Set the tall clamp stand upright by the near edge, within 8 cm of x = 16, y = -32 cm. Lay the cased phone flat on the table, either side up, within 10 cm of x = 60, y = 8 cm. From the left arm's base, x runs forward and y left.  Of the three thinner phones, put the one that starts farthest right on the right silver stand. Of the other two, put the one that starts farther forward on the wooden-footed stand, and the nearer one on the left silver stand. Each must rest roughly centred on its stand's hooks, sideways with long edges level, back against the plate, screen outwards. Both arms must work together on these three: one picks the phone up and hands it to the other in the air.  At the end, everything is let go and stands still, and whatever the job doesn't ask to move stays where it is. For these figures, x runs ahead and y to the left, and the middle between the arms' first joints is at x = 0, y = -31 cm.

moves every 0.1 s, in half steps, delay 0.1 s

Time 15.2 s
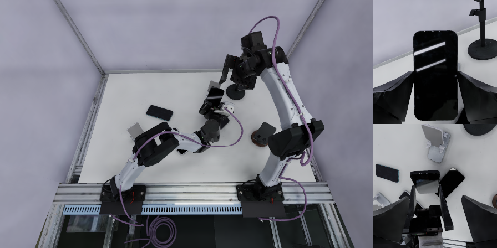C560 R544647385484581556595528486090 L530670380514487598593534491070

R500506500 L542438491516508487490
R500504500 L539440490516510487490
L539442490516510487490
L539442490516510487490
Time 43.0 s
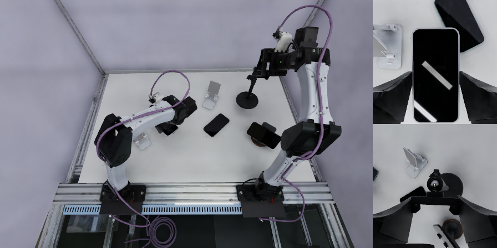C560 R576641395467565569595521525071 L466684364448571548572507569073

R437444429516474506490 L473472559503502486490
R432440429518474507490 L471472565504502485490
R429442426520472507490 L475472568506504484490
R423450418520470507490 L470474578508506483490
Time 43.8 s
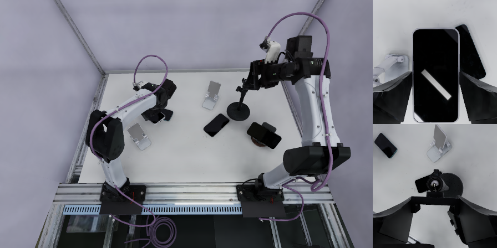C560 R561638376455565561588522542071 L449682378448574542569508572073

R436464432517474508490 L477492578508506488490
R433462431517472510490 L473494579509506490490
R435466430516472511490 L475492583510506489490
R429474422516470511490 L466490593512506488490
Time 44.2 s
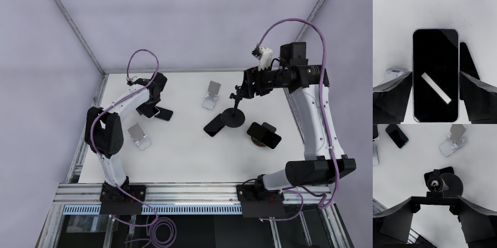C560 R553637366449565556584521551071 L441683386448575541568508573073

R437472434514474512490 L474488585513504490490
R438472431514474512490 L469488585513504490490
R436472432514476512490 L470488587514506492490
R429478426514474512490 L465488596516506491490
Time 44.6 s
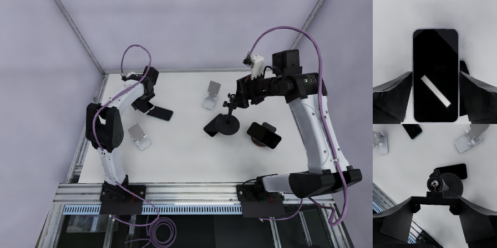C560 R545637356443565550577521560071 L434684394448576539567508574073

R441478438514478512490 L472486586518506490490
R444478441512482512490 L465486587518506492490
R448480444514484512490 L464486589519506494490
R440486437512482512490 L461484602519506494490
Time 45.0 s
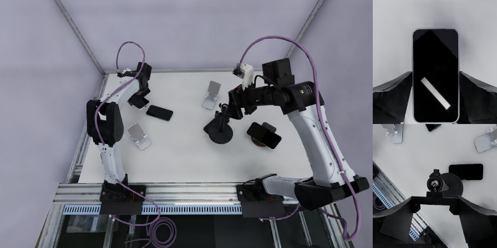C560 R536638345437565543569522569071 L426686402448576539566508575073

R447484447513484514490 L470484593519506494490
R446482449513486514490 L465486591520506496490
R445482454513486516490 L463488590520506496490
R437488449515484515490 L458486599521506498490
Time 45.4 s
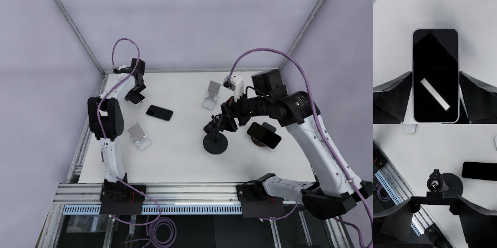C560 R529641335433566535561522576071 L419688410447575539565508575073

R445484458512488517490 L463484592523506497490
R445490458512490517490 L460488589522506499490
R444494461512490517490 L460492589522506499490
R437504455514488518490 L456492604524506500490
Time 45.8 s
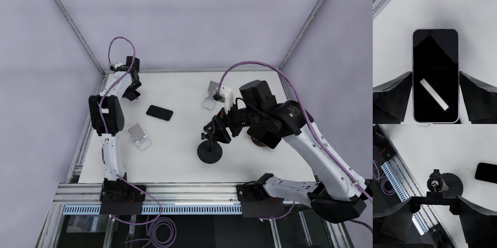C560 R521644325430566528553522582071 L411691418445574539565508576073

R446496465511490519490 L463490592523506499490
R460510482511496521490 L470508576522506499490
R470516500512502523490 L481516563522506499490
R472524506514502522490 L490518563522508499490
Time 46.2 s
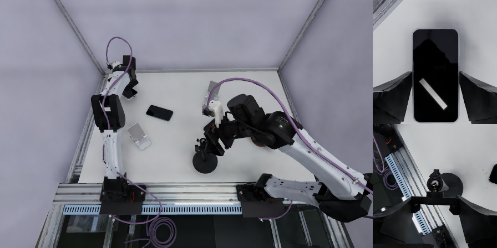C560 R516651317429567521547522586071 L405695426443572539564509577073

R471518504513500520490 L492520562523508499490
R467500505512500523490 L491516556521506498490
R470490511515500524490 L493512549521506498490
R473484514516502526490 L494508542518504497490
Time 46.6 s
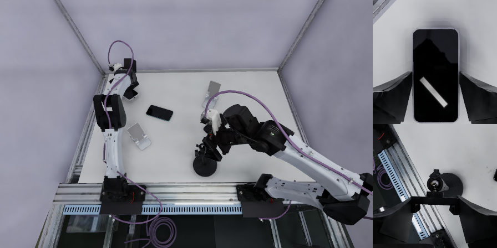C560 R516660316430568521547522586071 L404701429443571541565508576073

R477484512513502525490 L499506538518506497490
R478488509511502521490 L501508537518506497490
R480492509508502518490 L502510534518506497490
R482492508507500517490 L502504534516506497490
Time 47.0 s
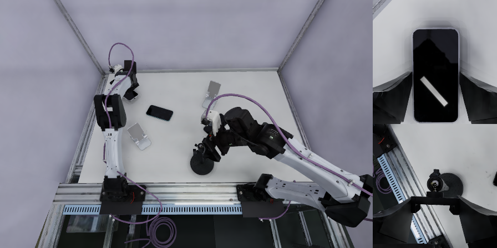C560 R514661317427564523546521586071 L403704430443571542565508576073

R485498506506500515490 L502502536518504497490
R488502503506500513490 L502502536518504497490
R490502502505500511490 L502502534515504496490
R492500501504500509490 L502500530515504496490
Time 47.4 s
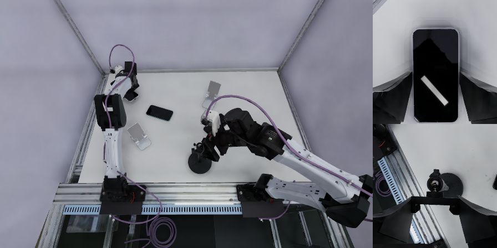C560 R513661318426562524546521587071 L403706430443570543565507576073

R492500501502500510490 L501500528514504496490
R492500501501500508490 L501500528514504496490
R492500501501500508490 L501500528512504497490
R494500501501500508490 L502500525512504497490
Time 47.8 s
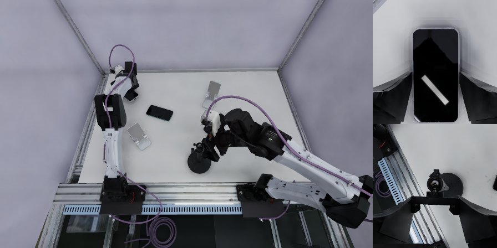C560 R513662318425561525545520587071 L403706431443570543565506576073

R494498501501500508490 L502498525511504495490
R496498500 L502498519509504496490
R497496499 L502496514507504497490
R497496499 L502496510506502498490
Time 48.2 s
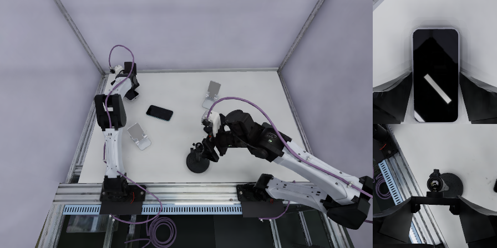C560 R513662318424559525545521587071 L403706433444569546565503576073

R497496499 L502496506
R497496499 L503494503
R497496497 L501496502
R497496499 L500496500
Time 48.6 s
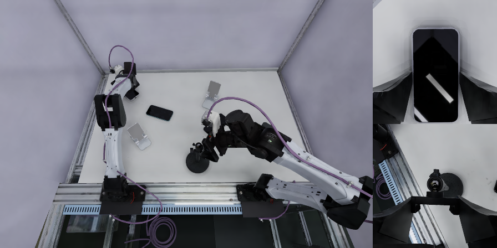C560 R512662318423559525545521587071 L403706434445569548566501575073

R497496499 L500494500
R498496501 L500496500
R497496499 L500496500
R497496499 L500496500
L500496500
L500496500
L500496500
L500496500
L500496500
R501496502502500499519 L500496500501500502518
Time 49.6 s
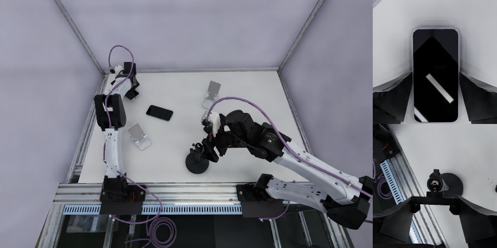C560 R512662317423559524545522587071 L403706434445569548566501575073

R501496502502502499519 L500496500501500502518
R501496502502502499519 L500496500501500502517
R506504499
R510512498497502493500
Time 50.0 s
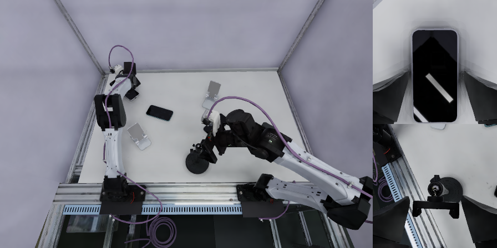C560 R511660318421556526544522587089 L403706434445568548566500575089

R510514498497502493500
R510512498497502493500
R517492499497502493500 L499478492
R522472501497502493500 L499456487
R533434505 L500418480
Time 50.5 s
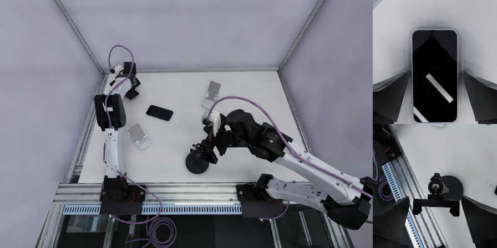C560 R512658317422557525544522587089 L403706434445568548566500575089

R543416510 L502380473
R557434521493506499500 L524374466498508501500
R565464524485510500500 L543380464499514498500
R570494526478514501500 L562402458497520499500
